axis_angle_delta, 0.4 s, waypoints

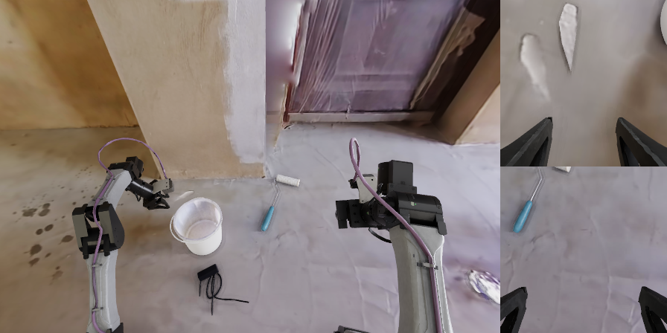R 280 -346 315, 52 2 -86, 3 -100 0, 90. L 513 292 66, 12 -50 -86, -97 -25 1, 51. Camera -74 -69 878, 69 1 -72, -1 -100 -2

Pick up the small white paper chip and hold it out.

left position: 3.7 -6.8 0.0; rotation: -0.94 -0.21 0.29 11.0; gripper: 5.0
